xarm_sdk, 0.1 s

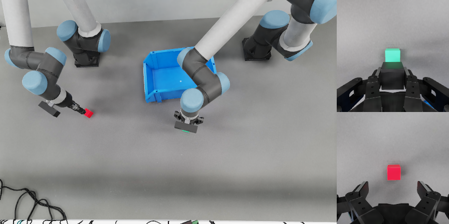R 391 -471 126, 0 0 -100, -54 -84 0, 85. L 468 89 108, 0 0 -100, -26 -96 0, 34. Camera 698 39 961, -31 -5 -95, 1 100 -6
right.set_servo_cartesian([390.9, -471.2, 125.7, -179.8, 0.1, -32.6])
right.set_gripper_position(849)
left.set_servo_cartesian([468.4, 88.9, 108.1, -179.9, 0.1, -15.3])
left.set_gripper_position(341)

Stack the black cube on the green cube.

right.set_servo_cartesian([390.2, -471.2, 119.0, -179.8, 0.1, -32.3])
right.set_gripper_position(650)
left.set_servo_cartesian([472.7, 87.9, 102.4, -179.9, 0.1, -15.0])
left.set_gripper_position(1)
